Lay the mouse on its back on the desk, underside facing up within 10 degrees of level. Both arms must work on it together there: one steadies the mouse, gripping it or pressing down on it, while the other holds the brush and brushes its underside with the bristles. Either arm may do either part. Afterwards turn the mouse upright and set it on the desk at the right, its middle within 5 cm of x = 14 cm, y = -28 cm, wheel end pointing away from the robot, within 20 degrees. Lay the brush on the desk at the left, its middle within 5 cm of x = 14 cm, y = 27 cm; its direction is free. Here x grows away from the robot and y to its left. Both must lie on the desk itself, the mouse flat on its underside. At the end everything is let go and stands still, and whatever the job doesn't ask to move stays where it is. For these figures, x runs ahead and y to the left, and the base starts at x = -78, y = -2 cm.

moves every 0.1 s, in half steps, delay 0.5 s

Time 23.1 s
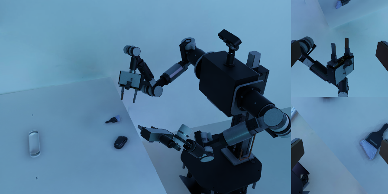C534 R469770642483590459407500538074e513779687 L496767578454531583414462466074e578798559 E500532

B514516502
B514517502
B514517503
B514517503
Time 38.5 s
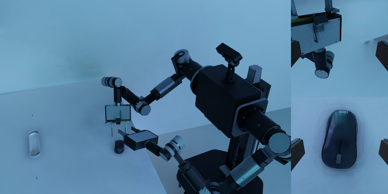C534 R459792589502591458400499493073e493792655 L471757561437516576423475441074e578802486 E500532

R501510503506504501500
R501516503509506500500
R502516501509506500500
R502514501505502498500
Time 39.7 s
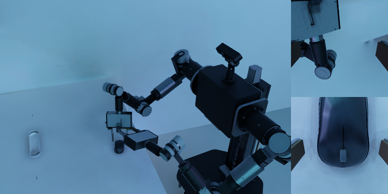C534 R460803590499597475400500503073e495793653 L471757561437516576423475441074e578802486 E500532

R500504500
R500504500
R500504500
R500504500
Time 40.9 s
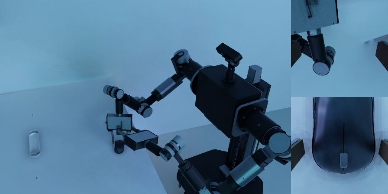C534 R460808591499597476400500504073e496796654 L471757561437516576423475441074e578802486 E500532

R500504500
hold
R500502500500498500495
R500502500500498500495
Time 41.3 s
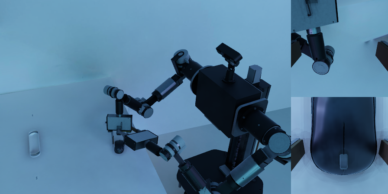C534 R460808591499597476400500504073e497796654 L471757561437516576423475441074e578802486 E500532

R500500500500500500489
R500500500500500500489
R500500500500500500489
R500500500500500500489
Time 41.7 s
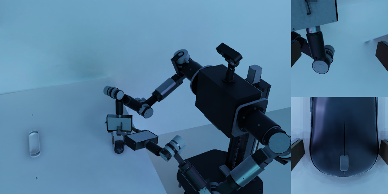C534 R460809590499597476400500504072e497797654 L471757561437516576423475441074e578802486 E500532

R500500500500500500489
R500498500500500500495
R500498500500500500495
R500500500500500500495
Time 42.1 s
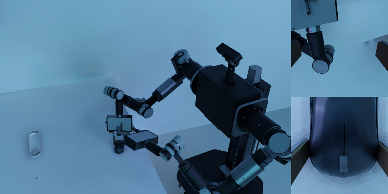C534 R460809590499597476400500503059e497797654 L471757561437516576423475441074e578802486 E500532

R500500500500500500505
hold
hold
R500484500
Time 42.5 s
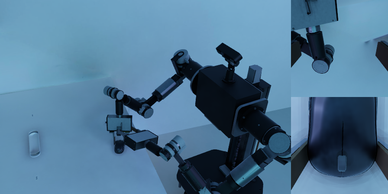C534 R460809590499597476400500503057e497797654 L471757561437516576423475441074e578802486 E500532

R500468500
R498454495493492501500
R496446489484486501500
R495446487479480501500
R494450484477476502500
R493452483475476501500
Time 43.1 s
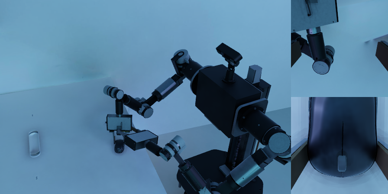C534 R460807591499597476400500503057e497796653 L471757561437516576423475441074e578802486 E500532

R494452484476474499500
R494452484476474499500
R493452483475476501500
R494452481475476501500
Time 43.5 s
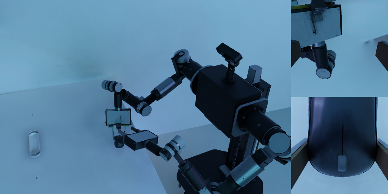C534 R459797588502593464400499491057e494792653 L471757561437516576423475441074e578802486 E500532

R495452482475476501500
R494450484473474500500
R493452483473474500500
R493452483475476501500
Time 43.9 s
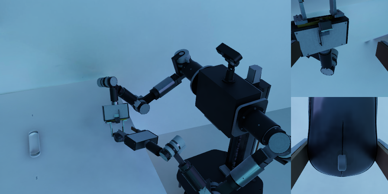C534 R458787584511585449404495472057e491789654 L471757561437516576423475441074e578802486 E500532

R494452484476476499500
R496456485476474499500
R497462488475474501500
R496478494487486500500e503480495
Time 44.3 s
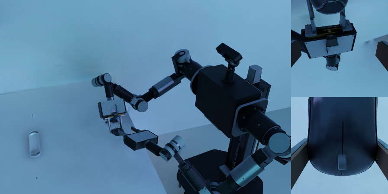C534 R457777580521574436411487455057e488785655 L471757561437516576423475441074e578802486 E500532

R498492499e506490492
R501496498
L500504500
hold
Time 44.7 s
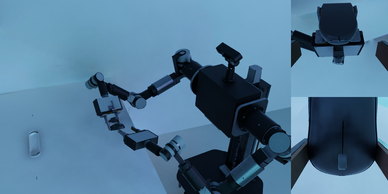C534 R456768577534561429422477442057e486780655 L471756561437515576423475441074e578802486 E500532

hold
hold
hold
L494500508502498501500
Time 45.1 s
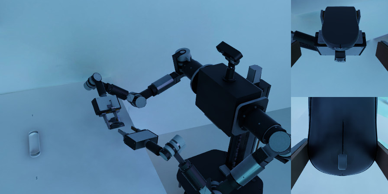C534 R456766576537559428423475441057e486778654 L471756561437515576423475441074e579801486 E500532

L489500514
L487500518
L484500519
L484500519
L484500519e492488498
L484498519e492486494
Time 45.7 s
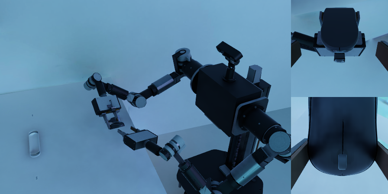C534 R456766576537558428423475441057e486778654 L470757562436515576424475441074e579801487 E500532

L485500517
L487500518
L488500516
L489498514
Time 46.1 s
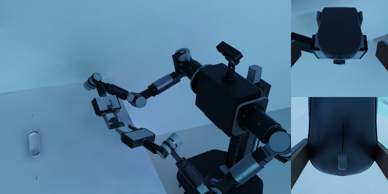C534 R456766576537558428423475441057e486778654 L467757566436515576424475440074e577800490 E500532

L489498513e494486490
L492498512e494486484
L491502509
L495500506503500499495
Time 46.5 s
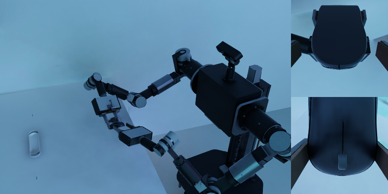C534 R456766576537558428423475441057e486778654 L464757570436515576424475440074e575798491 E500532

L499498502502500501495
L500498500500500500489
L500498500500500500489
L500498500500500500489
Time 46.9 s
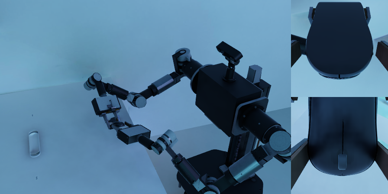C534 R456766576537558428423475441057e486778654 L462757573436515576424475440074e573796490 E500532

L500500500500500500489
L500498500500500500489
L500498500500500500489
L500500500500500500495
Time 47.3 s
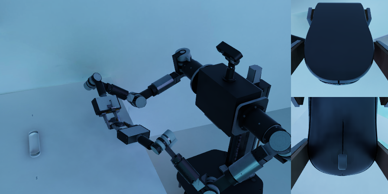C534 R456766576537558428423475441057e486778654 L461758573436514576424475440064e573796491 E500532

L500500500500500500495
R500498500500500500517 L500498500500500500495
R500498500500500500517 L500498500500500500505
R500500500500500500507
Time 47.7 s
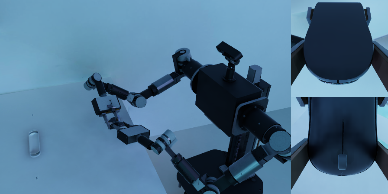C534 R456766576537559428423475441057e486778654 L461757573436514576424475440056e573796491 E500532

hold
hold
hold
R496492509
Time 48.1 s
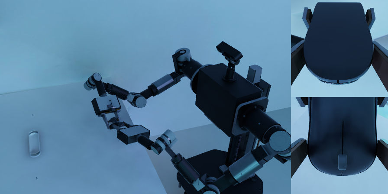C534 R456766576537558428423475441070e486778654 L461757573436514576424475440056e573796491 E500532

R491484518
R494488513e490488515 Le503486484
R494490513 Le501486480
R490490520
R493490514
R492496516503506499500 L502504501498502504500
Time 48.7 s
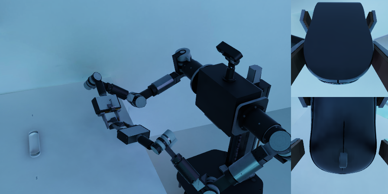C534 R455765578537558428423475441073e486777655 L461757573436514576424475440056e573795490 E500532

R490502524503512499500 L501510503494504508500
R494502517501508498500 L500508500495502506500
R496506518502510496500 L499512502492504512500e501488471
R493508523504516495500 L498518504485510522500e501484465
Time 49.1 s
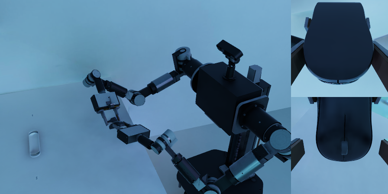C534 R454763581537559428423475441073e484776657 L461757573436514576424475440056e574793489 E500532

R494506517504512497500 L498516499489506514500
R497506516503512499500 L499514502491506514500
R496510522504516497500 L500520504485510522500
R497510516502512496500 L497516501490506515500
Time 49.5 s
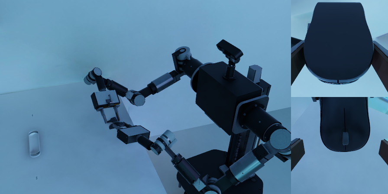C534 R453763585533559426420477445073e484778658 L461758574437513577424469443056e574793488 E500532

R495510515502512496495 L497516501491506514500
R494512522504516497495 L499520502486508520500e499490484
R497510516504512497489 L500514500490506515500e499490484
R497510516504512497489 L499516502489506514500
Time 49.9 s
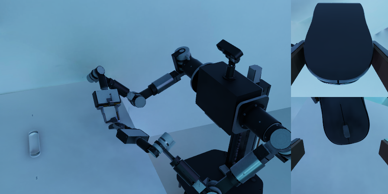C534 R452765589526560425414480454073e486782660 L461761574440512579426453452056e574791484 E500532

R496512522504516497489 L498520504486508520500
R497510516502512496489 L497516501490506515500
R497510516502512496494 L497516501490506515500
R494514522504516497500 L499520502486508520500
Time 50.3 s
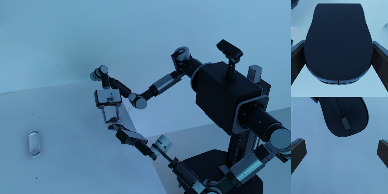C534 R451767593520561424409482462067e487786661 L461764575443512582431440461056e574790482 E500532

R497512516504512497500 L498514499489506513500
R497510516504512497500 L497514501490506515500
R494512522504516497500 L496518503485508522500
R497510516502512496500 L497516501489504513500e497492492
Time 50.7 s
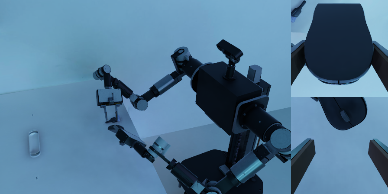C534 R450769596514563423406485471052e489789662 L461767576446512584437428470056e573789483 E500532

R497510516502512496500 L498514499490504515500
R497512521504516497500 L498522499485508522500
R497510516504512497500 L497516501491506514500
R497510516504512497500 L497514501491506514500
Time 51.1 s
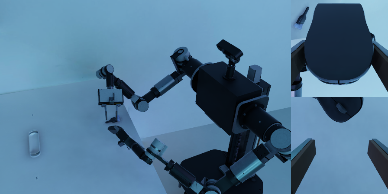C534 R449772600507564424403488481051e490792663 L461770576450513586447417482056e573789484 E500532

R496514522504516497500 L497518501486508520500
R497510516504512497500 L497514501489506514500e495488493
R497510516504512497500 L497514501490506515500e495486491
R497512521504516497500 L496520500485508522500
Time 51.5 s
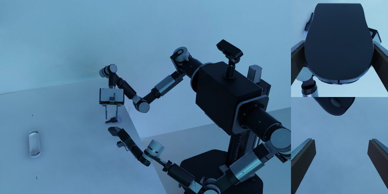C534 R448774604501566425401490490051e492795665 L461773577453514587457410492056e572788485 E500532

R497510516502512496500 L496516498489504514500
R497510516502512496500 L498514499490504515500
R496514522504516497500 L497520501486508520500
R497510516504512497500 L496516500489506513500
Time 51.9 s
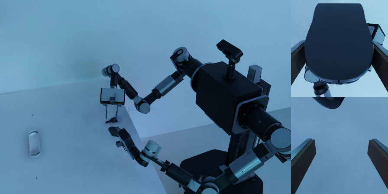C534 R447776608495568427400493500051e493798666 L461776578456516588469405502056e571786486 E500532

R497510516504512497500 L496514500490506515500
R497512521504516497500 L497520501485508522500
R497510516504512497500 L497516501489504514500e495486488
R497510516504512497500 L496516498490504515500e495484488
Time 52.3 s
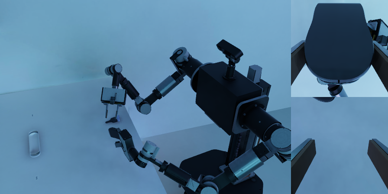C534 R446779612489569429401495510051e495800667 L461779579459519589483402513056e570785487 E500532

R497514521504516497500 L496520498486508520500
R497510516502512496500 L496516498489506514500
R497510516502512496500 L496514498489504514500
R496512522504516497500 L496520500486506520500
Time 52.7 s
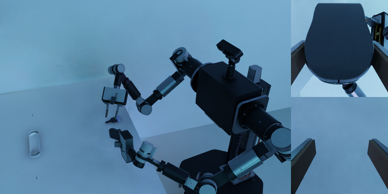C534 R446781616483571432402496520051e496802668 L461782580461521590497402522056e568783489 E500532

R497510516504512497500 L496516500490506515500
R497510516504512497500 L496516498489506514500
R496512522504516497500 L496520498485508522500e495484493
R497510516504512497500 L496516498490504515500e496486489
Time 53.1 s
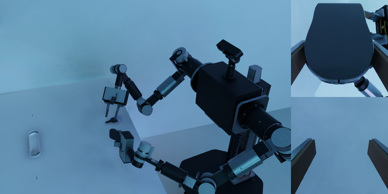C534 R445783619478573435405498530051e497804669 L460785580463524590510405530056e567781489 E500532

R497510514504512497500 L496516498489504514500
R497512521504516497500 L496520500483508521500
R498510517502510496500 L496516498489506514500
R498510517502512496500 L496516498490504515500
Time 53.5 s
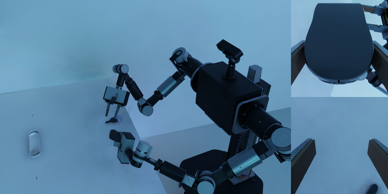C534 R444786623473575440408499540051e498806670 L460788581465528590526411537056e566780490 E500532

R496512522504518497500 L496520498485506522500
R497510516504512497500 L498516499489506514500
R497510516504512497500 L496516498489506514500
R497512521504516497500 L496518498485508522500
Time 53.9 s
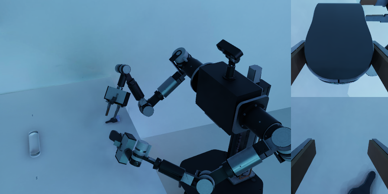C534 R443788627469577444413500548051e499807671 L460791582466532589539419544056e565778490 E500532

R498508513504510497500 L496514498490504515500e496488489
R498508513504512497500 L496514498490504515500e496488489
R497510516504518497500 L495518496483508521500
R497506510502510496500 L495512496489506514500
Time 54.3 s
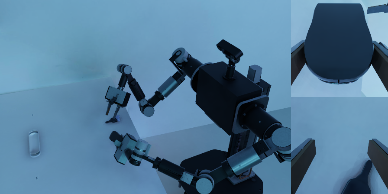C534 R442790631466579449418501557051e500809672 L460794582467535588551429548056e564777491 E500532

R497506510502510496500e493502510 L497510496490506515500
R497506514504516497500e495504511 L497512496485506522500
R499504511503512499500 L497510496489504514500
R498504508504512497500 L497512496489506514500
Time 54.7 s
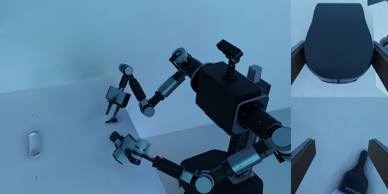C534 R442793634462581455425501566051e500809673 L460797583467538586563441550056e564776491 E500532

R497506510504516495500 L495512496485508522500
R499504506503512499500 L497508496490504515500
R499504506503512499500 L497508496489504514500
R498504508504516495500 L497512496485508522500
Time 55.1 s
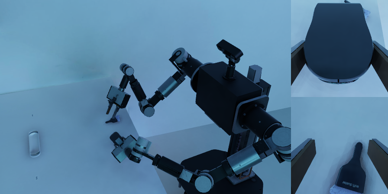C534 R441794637460583460431501573051e500810674 L460798583466542585573455551056e563775491 E500532

R500502504502510496500 L497508496490506515500
R500502504501510498500 L498508495489506514500
R498504508504516497500 L496508494485508522500
R500502504504510497500 L495506496490504515500e505514504
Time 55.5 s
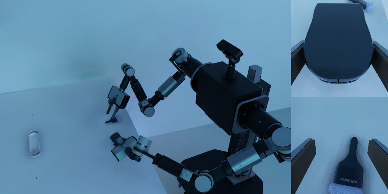C534 R441795639458584467439501579051e501810674 L459800584465544583581469550056e563775491 E500532

R499500502 L497508496489504513500e505516504
R498502504 L498508499489506514500
R500502504e494502513 L497506496493504510500
R500502504e493502514 L497506496
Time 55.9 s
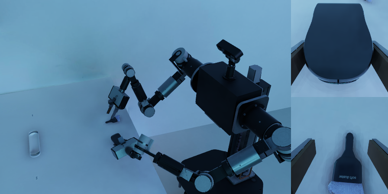C534 R440796640457586473447501585051e501810673 L459801584464547581587486547056e563775491 E500532

R500502504 L497508496
R499500502 L499508497
R498500504 L499508497
R500502504 L497508496
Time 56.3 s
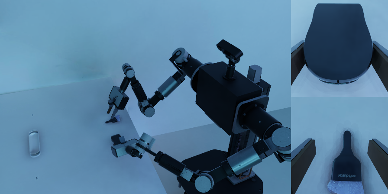C534 R440797641457587475449500586051e500810673 L459802584463550578590498544056e564776492 E500532

L498506495
R499502502 L497506496
R498502504 L497508496
R500502504 L497508496e504510500
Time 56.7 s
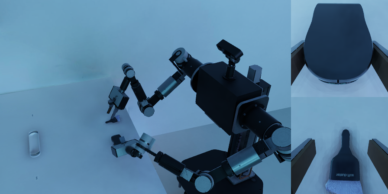C534 R440797642457587475449500586051e500810675 L459802584463550578590499543056e564777492 E500532

R500502504 L497506496
R500502504 L499504497
L498504495
R499500502 L498504495
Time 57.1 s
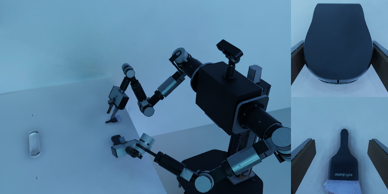C534 R440797642457587475449500586051e500810675 L459803584463550578590499543056e564777493 E500532

R498500504e493502514 L499502497
R498502504e493502514
hold
hold
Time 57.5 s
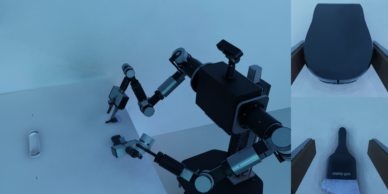C534 R440798643457587475449500586051e500811676 L459803584463550578590499543056e564778493 E500532

hold
hold
L500502500
L500504500
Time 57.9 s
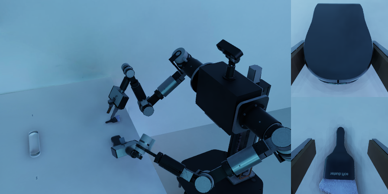C534 R440798644457587475449500586051e499811678 L459804584462550578590499544056e564778493 E500532

hold
L500502500
L500504500
hold
L500502500
L500504500
hold
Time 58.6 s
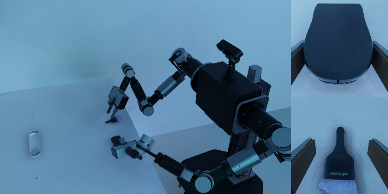C534 R440798644457587475449500586051e499811678 L459804584462550578590499544056e564778493 E500532

L500502500
L500504500
hold
L500502500
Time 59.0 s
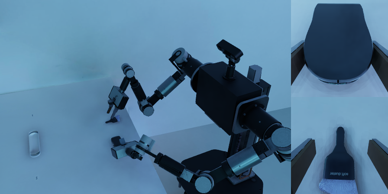C534 R440798644457587475449500586051e499811678 L459805584462550578590499544056e564778493 E500532

L500504500
hold
hold
hold
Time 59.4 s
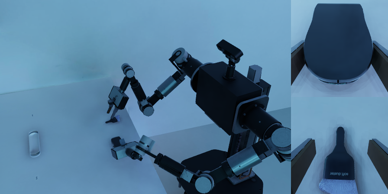C534 R440798644457587475449500586051e499811678 L459806584462550578590499544056e565779493 E500532

hold
hold
hold
hold
